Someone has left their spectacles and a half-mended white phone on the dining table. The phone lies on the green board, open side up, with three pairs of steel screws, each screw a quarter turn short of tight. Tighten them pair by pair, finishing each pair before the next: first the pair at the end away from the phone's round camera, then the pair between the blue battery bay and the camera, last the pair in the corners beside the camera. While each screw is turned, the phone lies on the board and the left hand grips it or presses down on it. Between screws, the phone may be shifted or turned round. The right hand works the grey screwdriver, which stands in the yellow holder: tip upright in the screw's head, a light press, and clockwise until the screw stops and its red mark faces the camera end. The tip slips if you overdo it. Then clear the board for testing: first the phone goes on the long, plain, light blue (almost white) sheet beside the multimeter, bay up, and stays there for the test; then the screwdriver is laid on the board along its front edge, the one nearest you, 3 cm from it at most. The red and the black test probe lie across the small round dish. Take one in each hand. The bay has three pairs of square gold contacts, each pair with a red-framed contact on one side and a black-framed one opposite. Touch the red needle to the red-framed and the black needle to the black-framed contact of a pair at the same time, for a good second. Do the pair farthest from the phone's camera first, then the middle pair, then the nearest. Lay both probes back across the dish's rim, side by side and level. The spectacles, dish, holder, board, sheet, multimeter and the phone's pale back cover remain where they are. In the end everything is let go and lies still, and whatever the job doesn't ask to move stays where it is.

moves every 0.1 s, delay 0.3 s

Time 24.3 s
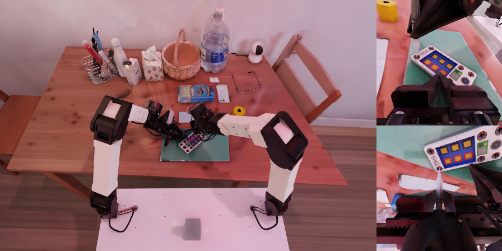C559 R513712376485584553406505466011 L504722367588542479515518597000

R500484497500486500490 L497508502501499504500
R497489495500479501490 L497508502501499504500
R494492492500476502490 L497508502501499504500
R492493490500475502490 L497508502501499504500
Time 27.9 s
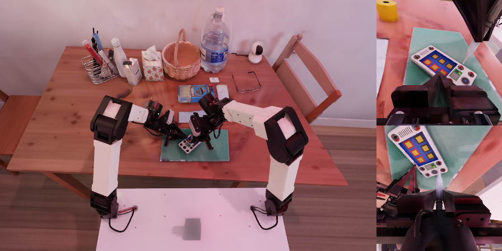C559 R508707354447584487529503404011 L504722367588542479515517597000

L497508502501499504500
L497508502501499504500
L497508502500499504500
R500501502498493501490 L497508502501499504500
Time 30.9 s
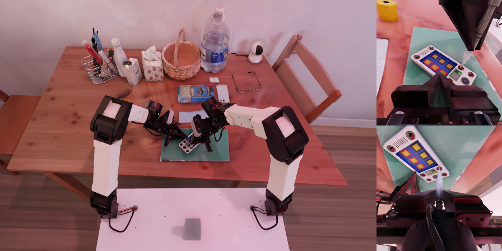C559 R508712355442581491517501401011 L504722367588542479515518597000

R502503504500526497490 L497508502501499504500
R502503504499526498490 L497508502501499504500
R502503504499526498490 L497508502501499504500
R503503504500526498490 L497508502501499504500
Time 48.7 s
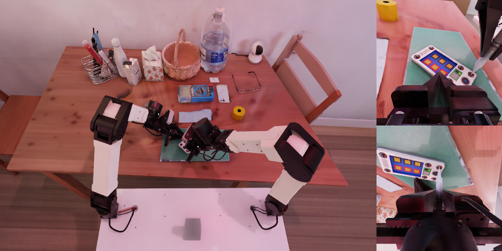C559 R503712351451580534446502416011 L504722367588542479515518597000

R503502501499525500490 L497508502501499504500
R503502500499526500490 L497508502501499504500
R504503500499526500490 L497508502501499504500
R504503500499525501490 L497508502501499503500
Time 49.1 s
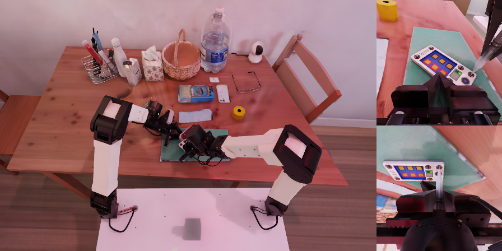C559 R502712351463580547423503436011 L504722367588542479515518597000

R503502500499522501490 L497508502501499503500
R503501501499519501490 L497508502501499503500
R503493501499513501490 L497508502501499504500
R502484502499509501490 L497508502501499504500
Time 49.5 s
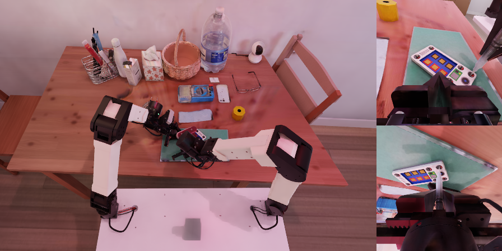C559 R502712351480580557408504461011 L504722367588542479515518597000

R501483502499496501490 L497508502501499504500
R500484501500485501490 L497508502501499504500
R497490501500479502490 L497508502501499504500
R493493501501476502490 L497508502501499504500
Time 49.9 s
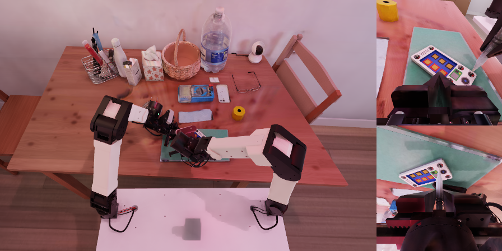C559 R503710351488581558404504474011 L504722367588542479515518597000

R491494502501476502490 L497508502501499504500
R490493502501475502490 L497508501501499504500
R490493502501475502490 L497508502501499504500
R490494502501475502490 L497508502501499504500
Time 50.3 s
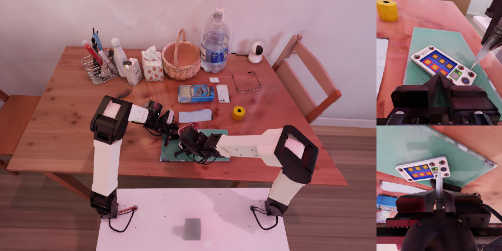C559 R503708352475581552412503452011 L504722367588542479515518597000

R490494502501475502490 L497508502501499504500
R490494502500475502490 L497508502501499504500
R489494503500475503490 L497508502501499504500
R490494502500475503490 L497508502501499504500
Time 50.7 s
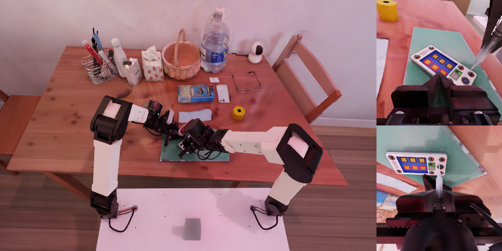C559 R502708353461582542430503429011 L504722367588542479515518597000

R491495501500475502490 L497508501501499504500
R491495500500475502490 L497508502501499504500
R491495499500475502490 L497508502501499504500
R492495498500474502490 L497508501501499504500
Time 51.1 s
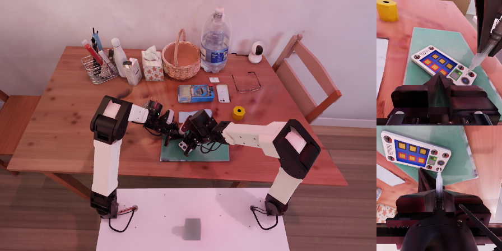C559 R500708356450582528453502412011 L504722367588542479515518597000

R493495498500474502490 L497508502501499504500
R494495497500474502490 L497508502501499504500
R495495496499475502490 L497508501501499504500
R496495495499475502490 L497508501501499504500
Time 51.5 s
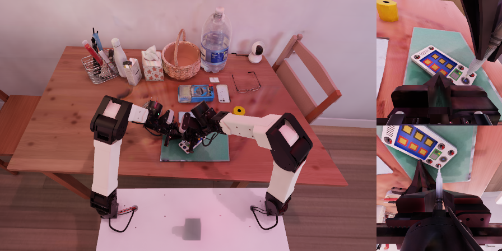C559 R498708358444582512481501402011 L504722367588542479515518597000

R497497494499475502490 L497508502501499504500
R498498493498475502490 L497508502501499504500
R498497492498484503490 L497508501501499504500
R499495493498492503490 L497508501501499504500
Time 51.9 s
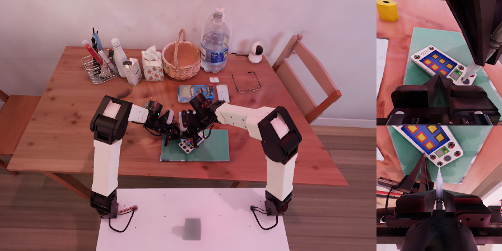C559 R497708359443582495511501401011 L504722367588542479515518597000

R498494495498497503490 L497508502501499504500
R497494496498498503490 L497508502501499504500
R497494496498499503490 L497508502501499504500
R497494497498499503490 L497508501501499504500
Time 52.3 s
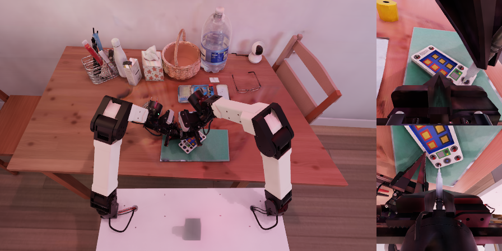C559 R497708358444582485527501404011 L504722367588542479515518597000

R498495498 L497508502501499504500
R499496499 L497508502501499504500
R500498499 L497508502501499504500
L497508502501499504500
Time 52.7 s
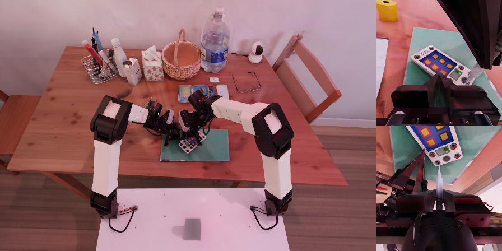C559 R497708358443580483528500404011 L504722367588542479515518597000

L497508502501499504500
L497508501501499504500
L497508501501499504500
R500501502500494500490 L497508502501499504500
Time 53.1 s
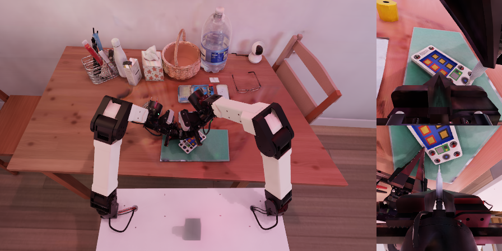C559 R497707358442580483529500404011 L504722367588542479515518597000

R499502505499488501490 L497508502501499504500
R501506503499489501490 L497508501501499504500
R503508498499492500490 L497508502501499504500
R501509498500495500490 L497508502501499504500
R500509499 L497508501501499504500
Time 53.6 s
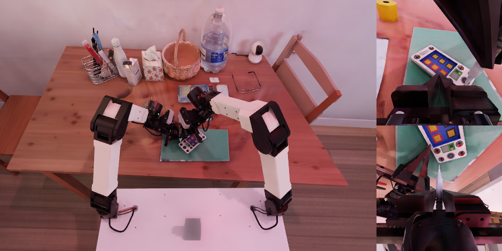C559 R496707360443579479536501407011 L504722367588542479515518597000

R500509500 L497508501501499504500
R500509500 L497508502501499504500
R501511501 L497508502501499504500
R501510501 L497508501501499504500
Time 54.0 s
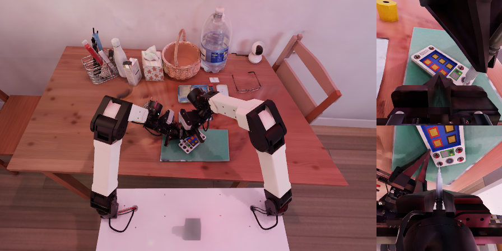C559 R497709359444579475542501409011 L504722367588542479515518597000

R501508501 L497508501501499504500
R502506501 L497508502501499504500
R502505501 L497508502501499504500
R502505502 L497508501501499504500
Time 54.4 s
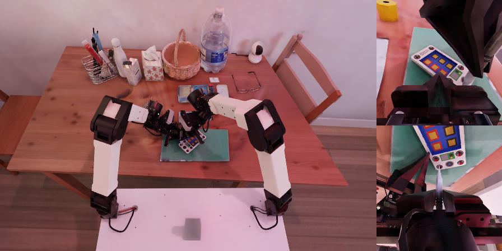C559 R497711359444578474542500409011 L504722367588542479515518597000

R501504502 L497508502501499504500
R502504501 L497508502501499504500
R502504501 L497508502501499504500
R501504502 L497508502501499504500
R501504501 L497508501501499504500
R501503501 L497508502501499504500
R501503501 L497508502501499504500
R501503501 L497508502501499504500
R501503501500509498490 L497508502501499504500
R500503502500517498490 L497508501501499504500
R500503502500523497490 L497508501501499504500
R501503503500524497490 L497508502501499504500
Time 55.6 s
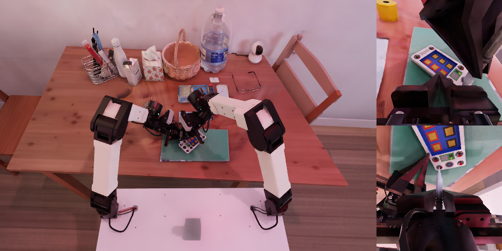C559 R497712359443578475541500409011 L504722367588542479515518597000

R502503504500525497490 L497508502501499504500
R501502504500525498490 L497508502501499504500
R501503503500526498490 L497508502501499504500
R501502503500526498490 L497508501501499504500
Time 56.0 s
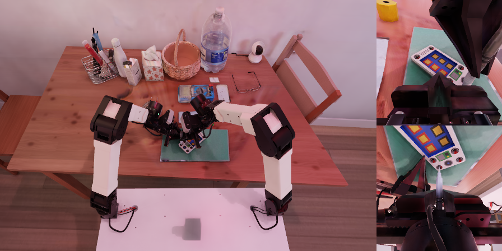C559 R497711359438578490517500401011 L504722367588542479515518597000

R502502503499526498490 L497508501501499504500
R502503503499526498490 L497508502501499504500
R502502502499525498490 L497508502501499504500
R502502502499525498490 L497508502501499504500
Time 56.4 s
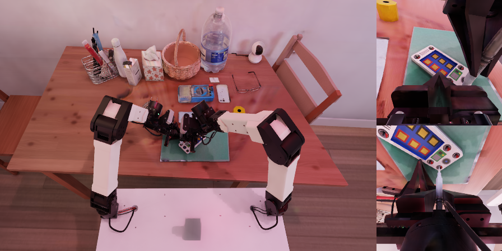C559 R496711358439579509487501401011 L504722367588542479515518597000

R502503502499525499490 L497508501501499504500
R503502501499526499490 L497508501501499504500
R503502501499526499490 L497508502501499504500
R503502501499525499490 L497508502501499504500
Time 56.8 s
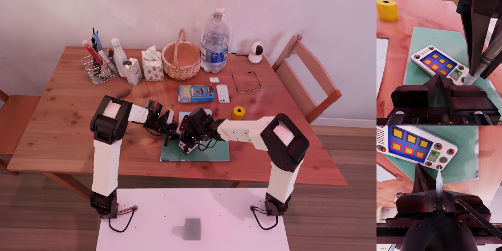C559 R496711358445579526459501409011 L504722367588542479515518597000

R503503501499525500490 L497508501501499504500
R503502501499525500490 L497508501501499504500
R503502500499525500490 L497508502501499504500
R504503500499525500490 L497508502501499504500
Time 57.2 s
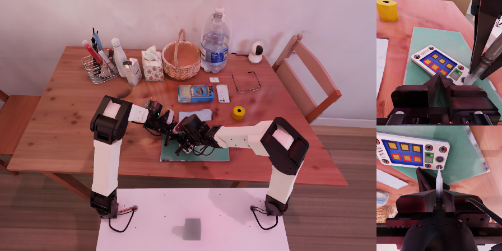C559 R495711358456580542433502426011 L504722367588542479515518597000

R504503500499525500490 L497508502501499504500
R503503500498525500490 L497508502501499504500
R503502500498521500490 L497508502501499504500
R503502500498518501490 L497508502501499504500
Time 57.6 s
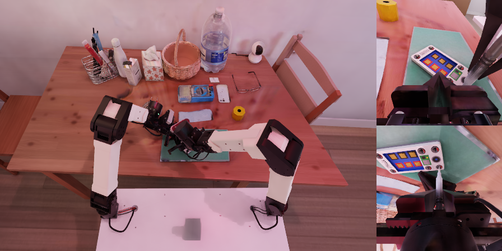C559 R495711359471579554414503449011 L504722367588542479515518597000

R503493501498513501490 L497508502501499504500
R503484501499509501490 L497508502501499504500
R503478501500504500490 L497508501501499504500
R501475500 L497508501501499504500
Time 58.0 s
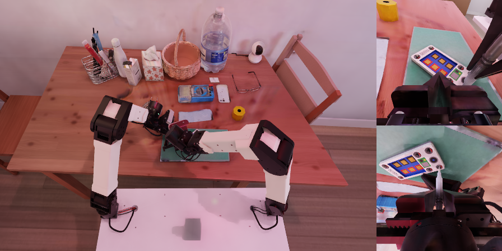C559 R495711359485580558405503470011 L504722367588542479515518597000

R503478497500496502490 L497500502501499504514
R507482495500490502490 L497491502501499504509
R510488492499483502490 L498485501501495505516
R510491491500479502490 L502479502502493504510
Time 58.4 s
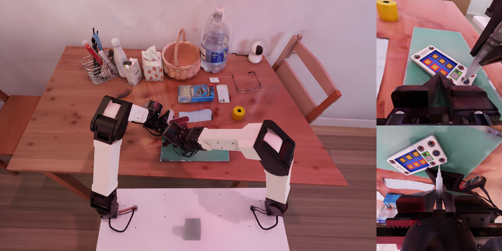C559 R496706359489580559403504475011 L504722367588542479515518597001

R510493490500477502490 L509479500501489502518
R509493491500476503490 L512484499501486502512
R509492491500476503490 L513488500501483503518
R509492490501476503490 L513487501501483503513
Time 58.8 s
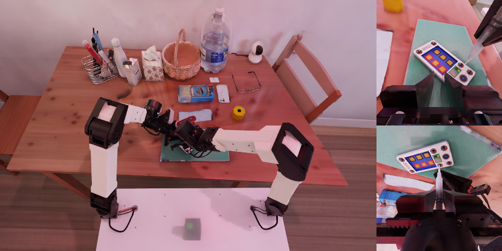C559 R503704357478581554409504458011 L502721367584553487504518598020

R508492489501476503490 L513487501501483503519
R509492489501475503490 L513488499501483503513
R510492489501475503490 L513488499501484503518
R510492488501475503490 L513488499501484503512
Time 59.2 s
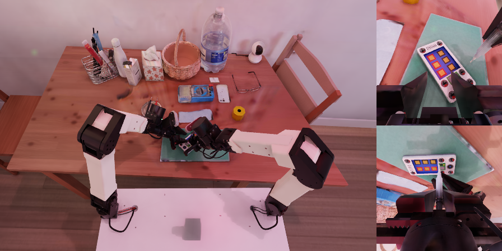C559 R509704353464582545424503435011 L505721366577564506480515597042

R510493487500475503490 L513489499501484504518
R511493486500475503490 L513490498501484504513
R511493485500474503490 L513490497501483504519
R511493486500475503490 L513491497501484503513
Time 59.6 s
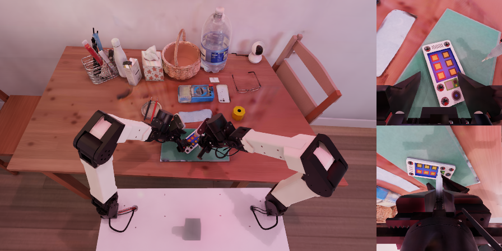C559 R516704351453581534444503417011 L507722366565572524457509590064

R505493489500482503490 L512490498500490500507
R503492490500485504490 L511489500500494498500
R503492491500486504490 L511490499500496497500
R504492491500486504490 L513490498500498497500
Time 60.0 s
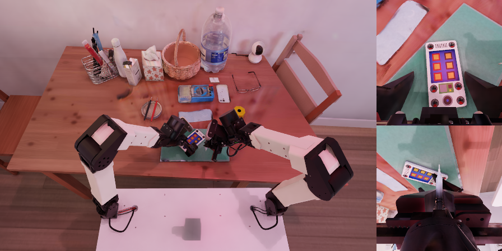C559 R522704348446582519468501405011 L508722365548579539437500578085

R502492491500487504490 L513491498499499496500
R502492492500488504490 L512492498499500495500
R502492492500489503490 L511492498499502495500
R502493492500489503490 L511492498499503494500
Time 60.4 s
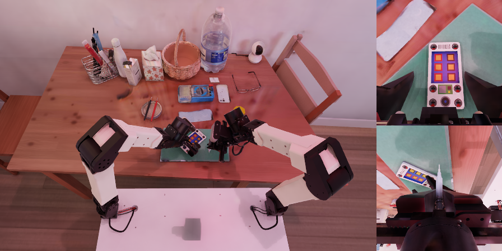C559 R526704346443582511482501402011 L508721366542580543431497573085

R500493493500491504490 L512492498499503494500
R498492494499494504490 L512492498500503494500
R496491495499496504490 L510492498500502495500
R495492496499498504490 L507494499500502496500
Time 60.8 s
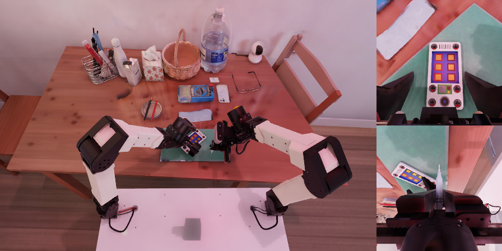C559 R528704344443582505493501400011 L508722366540580544430496571085

R495492497499498504490 L504496500
R495492497499499504490 L502498500
R495492497499499504490
R496494498500499503490
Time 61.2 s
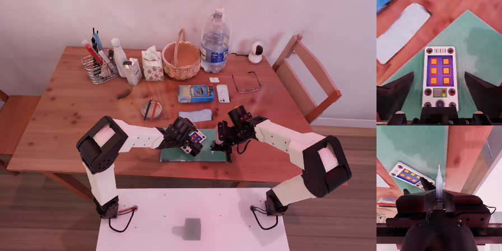C559 R529704344443582503496501400011 L511720365545579542432500573085

R498496498
R499498499
hold
hold
